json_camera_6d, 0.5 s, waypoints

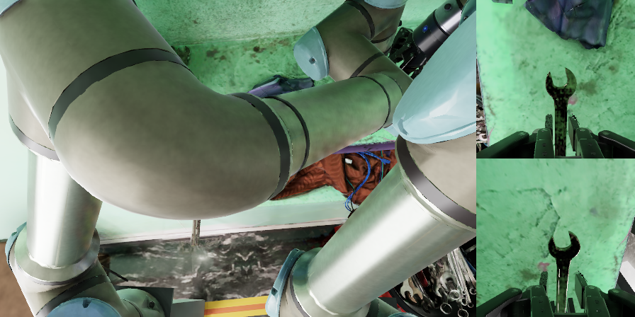R 346 -192 782, -32 38 87, 9 92 -37, 34. L 290 -180 790, 23 25 94, -12 -95 29, 21. Camera 759, -1 -38 -93
{"right": {"position": [0.346, -0.192, 0.782], "rotation": [0.942, 0.039, 0.334, 0.093, 0.925, -0.369], "gripper": 0.034}, "left": {"position": [0.290, -0.180, 0.790], "rotation": [-0.966, 0.175, 0.189, -0.116, -0.951, 0.286], "gripper": 0.021}}

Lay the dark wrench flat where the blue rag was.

{"right": {"position": [0.344, -0.190, 0.784], "rotation": [0.940, 0.044, 0.339, 0.092, 0.921, -0.377], "gripper": 0.000}, "left": {"position": [0.290, -0.180, 0.790], "rotation": [-0.966, 0.175, 0.189, -0.116, -0.951, 0.287], "gripper": 0.000}}
